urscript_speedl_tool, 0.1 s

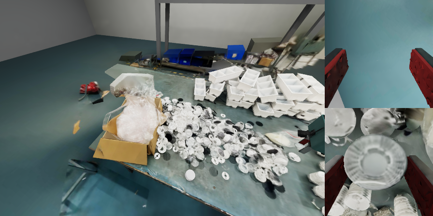R 655 481 211, 5 100 -7, 65 2 76, 43. L -725 311 111, -73 68 6, 67 70 25, 46. Base. Camera 600, 0 72 69, 100 0 0

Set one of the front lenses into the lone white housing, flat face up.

speedl(in_tool([-0.192, 0.097, 0.024, -0.07, 0.30, 0.69]), a=5) # right
rq_move(145) # right
speedl(in_tool([0.004, 0.002, -0.002, 0.00, 0.00, 0.00]), a=5) # left
rq_move(123) # left
set_base([0.000, 0.000, -0.01])
